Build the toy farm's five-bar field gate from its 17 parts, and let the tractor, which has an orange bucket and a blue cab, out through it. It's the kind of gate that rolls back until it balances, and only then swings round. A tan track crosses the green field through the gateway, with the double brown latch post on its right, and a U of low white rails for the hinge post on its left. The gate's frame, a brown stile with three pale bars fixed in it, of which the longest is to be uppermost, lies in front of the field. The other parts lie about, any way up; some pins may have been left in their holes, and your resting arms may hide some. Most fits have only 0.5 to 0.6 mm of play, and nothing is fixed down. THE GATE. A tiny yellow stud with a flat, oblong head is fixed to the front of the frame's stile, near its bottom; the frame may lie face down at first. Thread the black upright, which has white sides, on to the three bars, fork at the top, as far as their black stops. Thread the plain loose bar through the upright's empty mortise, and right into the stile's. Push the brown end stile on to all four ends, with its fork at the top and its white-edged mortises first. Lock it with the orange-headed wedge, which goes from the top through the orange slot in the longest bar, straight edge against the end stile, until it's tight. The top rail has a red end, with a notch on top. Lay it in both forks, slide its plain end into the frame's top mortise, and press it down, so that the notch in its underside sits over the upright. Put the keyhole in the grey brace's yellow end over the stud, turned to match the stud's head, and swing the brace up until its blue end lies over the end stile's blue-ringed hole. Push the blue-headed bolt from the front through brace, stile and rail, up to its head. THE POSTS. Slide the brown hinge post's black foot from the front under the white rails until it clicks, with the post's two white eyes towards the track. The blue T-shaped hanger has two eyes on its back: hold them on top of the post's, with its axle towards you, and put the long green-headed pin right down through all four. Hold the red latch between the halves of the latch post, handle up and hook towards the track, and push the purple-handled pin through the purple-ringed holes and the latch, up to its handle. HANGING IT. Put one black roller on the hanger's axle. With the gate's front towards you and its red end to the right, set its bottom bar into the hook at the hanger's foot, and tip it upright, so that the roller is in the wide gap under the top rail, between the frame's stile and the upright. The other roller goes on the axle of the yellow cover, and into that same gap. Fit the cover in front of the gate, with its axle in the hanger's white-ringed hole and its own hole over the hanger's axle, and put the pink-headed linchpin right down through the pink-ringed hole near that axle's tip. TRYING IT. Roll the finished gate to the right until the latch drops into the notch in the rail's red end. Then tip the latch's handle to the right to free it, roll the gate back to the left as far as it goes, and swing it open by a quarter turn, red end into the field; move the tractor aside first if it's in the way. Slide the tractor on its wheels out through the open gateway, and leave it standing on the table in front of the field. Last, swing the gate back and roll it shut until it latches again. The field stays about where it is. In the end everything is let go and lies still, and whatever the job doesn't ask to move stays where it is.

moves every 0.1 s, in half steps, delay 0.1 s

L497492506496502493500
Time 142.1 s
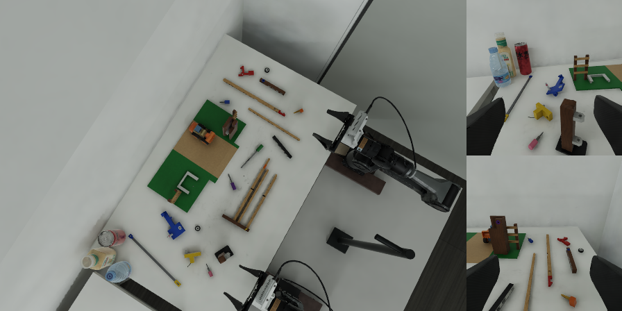C581 R574819326416512553554501584089 L498818198414515548550508586088

L495482515492502486500
L484474521487502478500
L479454524486502476500
L470450527487500473500
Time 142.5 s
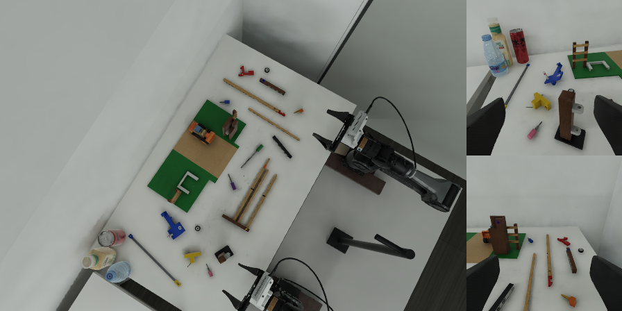C581 R574819326416512553554501584089 L497821199417528548552509585088

L464456530486500469500
L457464533486498469500
L453468535486498469500
L452474533487498473500
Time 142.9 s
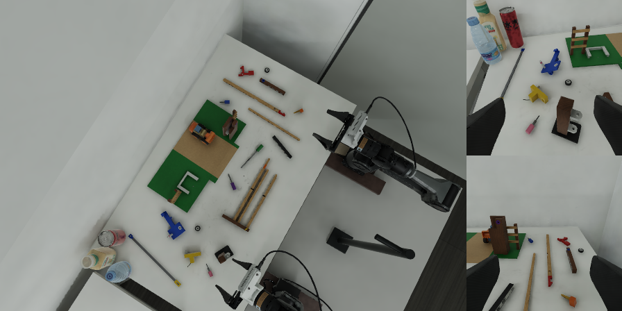C581 R574819326416512553554501584089 L492818203425549544554508584088

L454478532488498475500
L469460530500496477500
L485440530511494480500
L497438530521488476500
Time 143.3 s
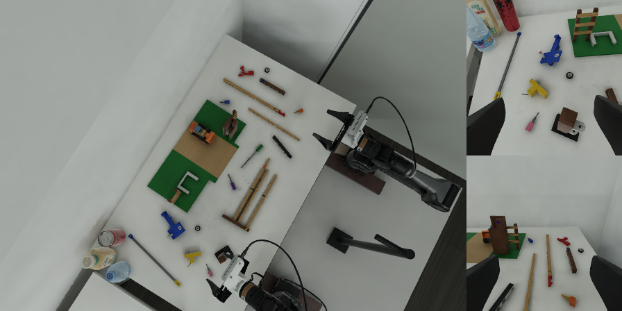C581 R574819326416512553554501584089 L485818207434565538554506584088

L503446533528482472500
L507462535529480467500
L511472538530478464500
L512478537527478463500
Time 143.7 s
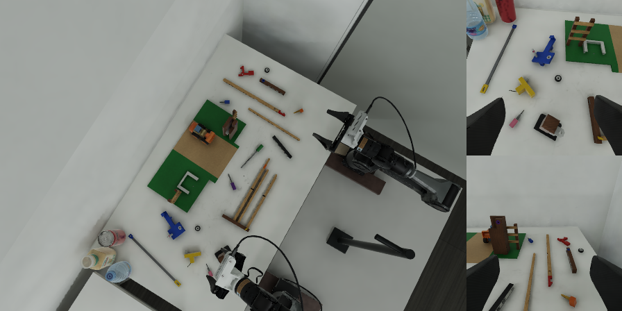C581 R574819326416512553554501584089 L485814211441571539545489589088

L513480539526476461500
L515484538524476462500
L516486539524476462500
L518488538522474462500
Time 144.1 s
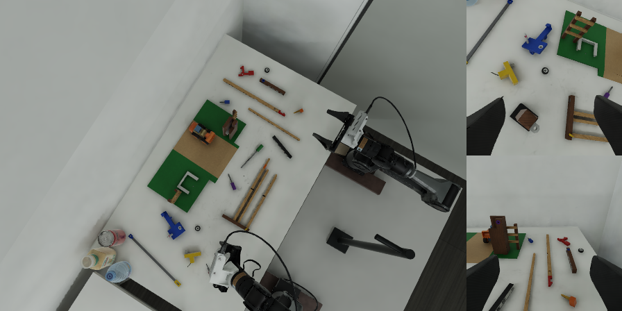C581 R574819326416512553554501584089 L486815216450577539531473591088

L520490537522474462500
L522492538519472461500
L524494537516472460500
L526496536514470461500
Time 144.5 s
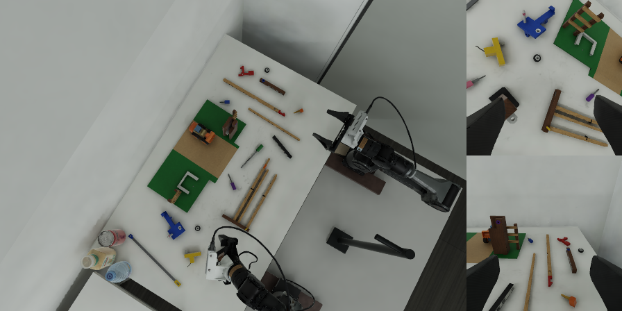C581 R574819326416512553554501584089 L488818221462584539507461592088

L527496535514470461500
L529498534512470461500
L530500536512470461500
L534500534509468460500
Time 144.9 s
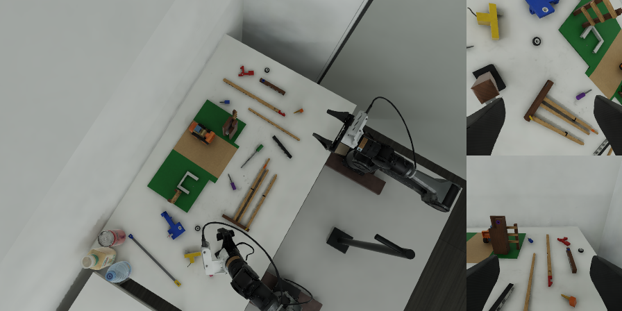C581 R574819326416512553554501584089 L490822226473589537483458589088

L535502533507468461500
L537502532504468460500
L539504531503466461500
L541504530500466461500
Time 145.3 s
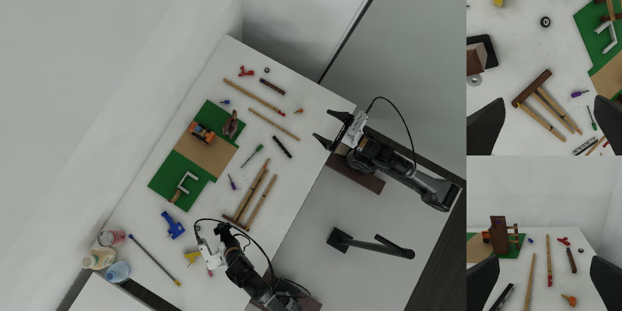C581 R574819326416512553554501584089 L493827231484593534459462583088

L544506527500466461500
L545508525497466460500
L546510524496466461500
L549512524494464462500
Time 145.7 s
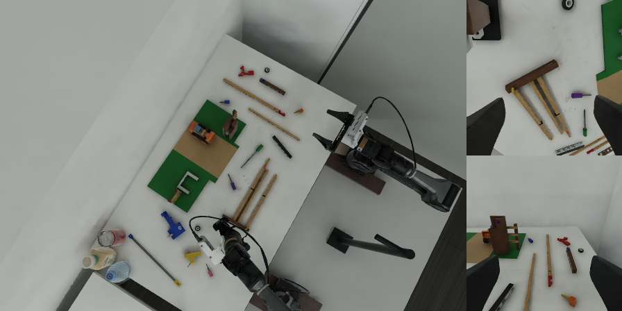C581 R574819326416512553554501584089 L497833236494595530437473573088

L551516523491464461500
L553524522489464462500
L552530521490464464500
L547532517493472472500
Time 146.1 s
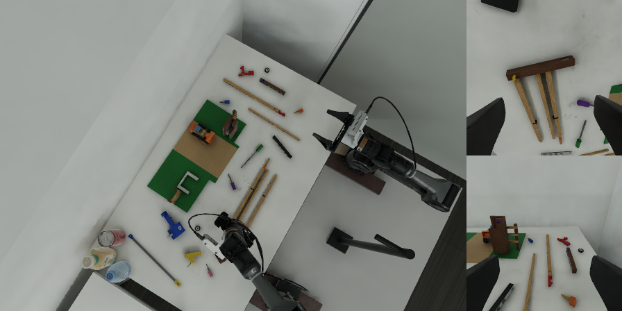C581 R574819326416512553554501584089 L501842240505597524421489560088

L539526512495480480500
L537522504495486484500
L535514500496490486500
L531500498497494488500
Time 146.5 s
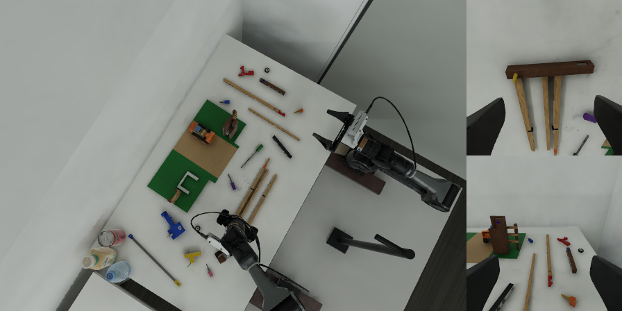C581 R574819326416512553554501584089 L504850242509597522414496551088

L530494499500496488500
L530492499500498488500
L530494499500500488500
L530494499499502491500
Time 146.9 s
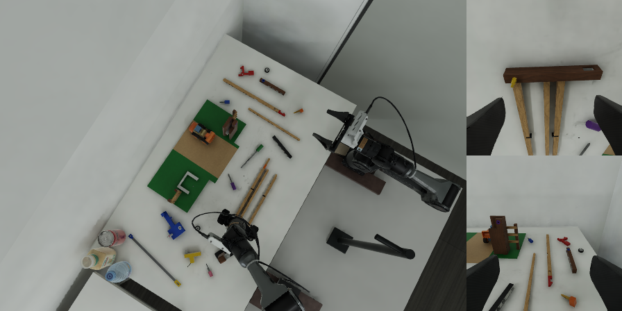C581 R574819326416512553554501584089 L505854243509597522413498549088

L530492499499502491500
L530492499499502491500
L528486497499502491500
L527480495499502491500
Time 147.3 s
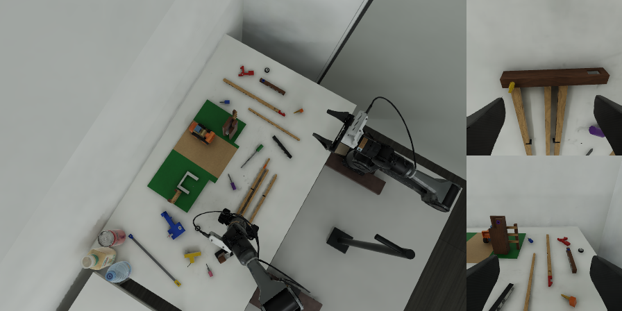C581 R574819326416512553554501584089 L505857243509597521413497549088

L527476495501502490500
L527476495501502490500
L526476494499502491500
L525474495499500491500
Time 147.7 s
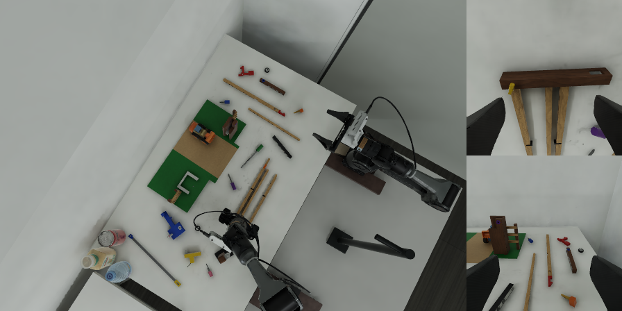C581 R574819326416512553554501584089 L505857244509597522413497549088

L523476496499500491500
L519480496499500491500
L514488496499502494500
L506492499
